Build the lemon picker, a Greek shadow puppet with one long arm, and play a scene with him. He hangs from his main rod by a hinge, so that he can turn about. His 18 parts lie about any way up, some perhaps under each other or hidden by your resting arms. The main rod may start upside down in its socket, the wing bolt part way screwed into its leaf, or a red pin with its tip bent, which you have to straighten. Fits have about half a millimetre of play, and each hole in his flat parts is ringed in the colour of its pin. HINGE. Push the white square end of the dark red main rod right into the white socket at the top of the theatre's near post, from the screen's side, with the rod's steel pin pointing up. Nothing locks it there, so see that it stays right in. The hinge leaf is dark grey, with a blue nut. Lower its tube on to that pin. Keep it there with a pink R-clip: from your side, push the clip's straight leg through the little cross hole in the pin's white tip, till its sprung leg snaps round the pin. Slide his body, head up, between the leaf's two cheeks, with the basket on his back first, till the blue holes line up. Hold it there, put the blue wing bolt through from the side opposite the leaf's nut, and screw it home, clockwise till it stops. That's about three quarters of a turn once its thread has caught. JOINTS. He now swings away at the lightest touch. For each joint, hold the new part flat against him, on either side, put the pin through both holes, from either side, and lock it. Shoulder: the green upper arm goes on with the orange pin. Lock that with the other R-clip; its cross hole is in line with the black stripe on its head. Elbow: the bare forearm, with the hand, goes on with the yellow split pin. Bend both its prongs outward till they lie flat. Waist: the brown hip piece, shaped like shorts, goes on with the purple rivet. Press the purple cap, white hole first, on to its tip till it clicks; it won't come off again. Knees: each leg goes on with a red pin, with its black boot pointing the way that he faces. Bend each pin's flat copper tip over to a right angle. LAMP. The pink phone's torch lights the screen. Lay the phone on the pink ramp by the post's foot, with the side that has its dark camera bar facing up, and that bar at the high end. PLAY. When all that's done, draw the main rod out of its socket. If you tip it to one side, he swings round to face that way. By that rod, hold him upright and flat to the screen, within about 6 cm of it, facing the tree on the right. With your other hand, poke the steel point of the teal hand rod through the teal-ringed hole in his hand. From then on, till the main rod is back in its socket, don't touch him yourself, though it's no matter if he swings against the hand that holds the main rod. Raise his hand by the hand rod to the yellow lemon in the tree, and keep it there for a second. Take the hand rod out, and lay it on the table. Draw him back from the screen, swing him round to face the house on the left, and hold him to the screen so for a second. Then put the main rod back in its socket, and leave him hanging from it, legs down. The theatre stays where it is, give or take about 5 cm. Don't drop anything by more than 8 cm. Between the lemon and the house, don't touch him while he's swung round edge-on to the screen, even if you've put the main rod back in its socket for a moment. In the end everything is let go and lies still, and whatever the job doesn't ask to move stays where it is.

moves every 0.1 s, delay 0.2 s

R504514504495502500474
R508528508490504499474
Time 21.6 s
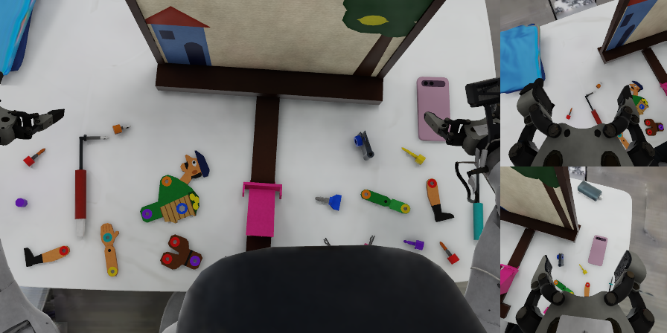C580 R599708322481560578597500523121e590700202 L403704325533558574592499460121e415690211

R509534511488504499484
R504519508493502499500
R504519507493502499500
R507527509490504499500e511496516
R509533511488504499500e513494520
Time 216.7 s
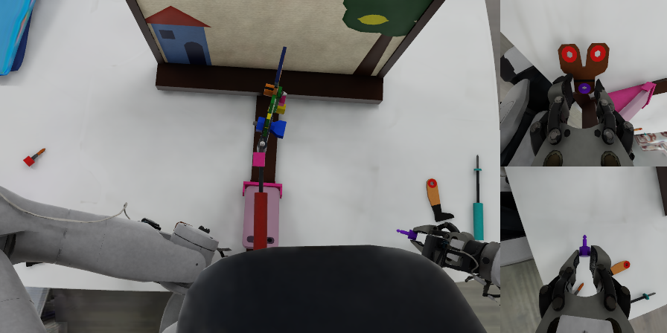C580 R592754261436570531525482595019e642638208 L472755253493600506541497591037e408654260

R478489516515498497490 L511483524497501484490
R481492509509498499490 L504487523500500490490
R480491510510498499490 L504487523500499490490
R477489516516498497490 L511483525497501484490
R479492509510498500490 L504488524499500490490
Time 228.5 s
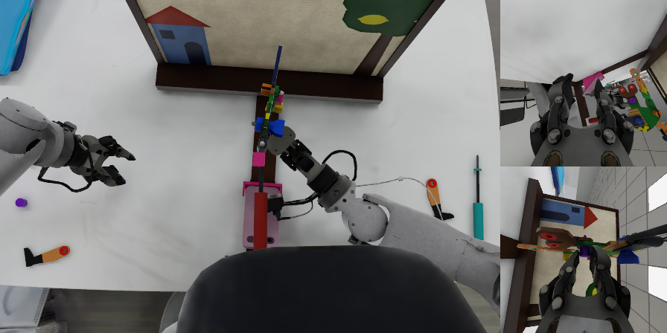C580 R513719312428488568494403477019e614680236 L436741296552585493553475581036e386638240

L466510491504501510500
L479506493503501506500
L479505493503501506500
L472507492504502509500
L465510490504501510500
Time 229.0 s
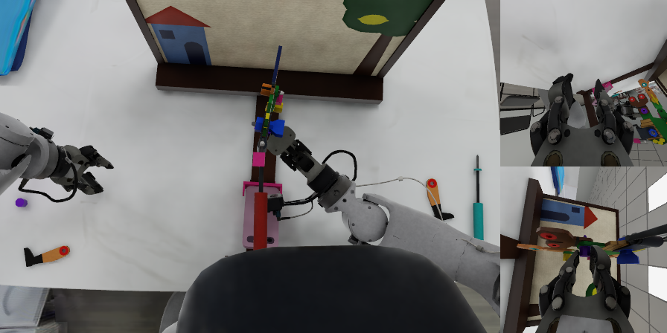C580 R513719312428488568494403477019e614680236 L423744292539592497558478579036e383636234

L479506493502501506500
L479506493502501506500
L472508492503501509500
L465510489504501510500
L479507491502501506500
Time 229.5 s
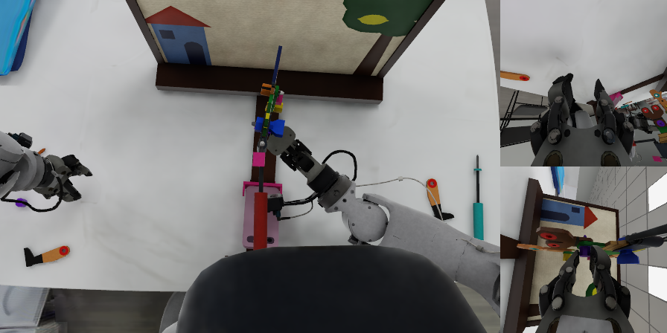C580 R513719312428488568494403477019e614680236 L409748289524597502563483576036e381634229

L478507491502501507500
L472509492503502509500
L466510488503501510500
L478507492502500506500
L478507491502501506500
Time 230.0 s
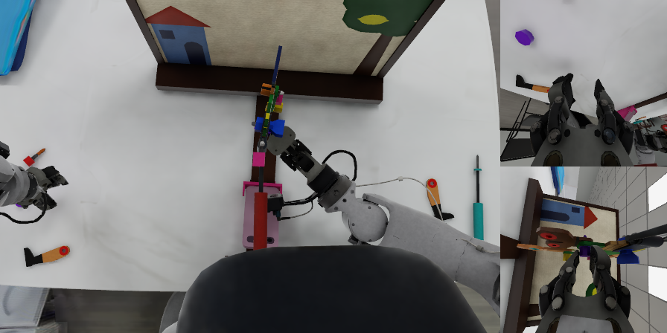C580 R513719312428488568494403477019e614680236 L394752285508599508567488574036e380633225

L471509491504502509500
L468510488503501510500
L479507491501500506500
L482506493502501505500
L481506494502501506500e499503493
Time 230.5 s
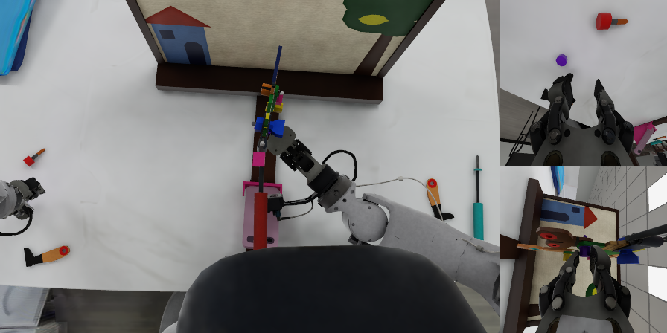C580 R513719312428488568494403477019e614680236 L381755282495599514569494572036e379632221

L482506492501500505500
L487504496502500504500
L489503496501500503500
L491502497501501502500
L491502497501501502500
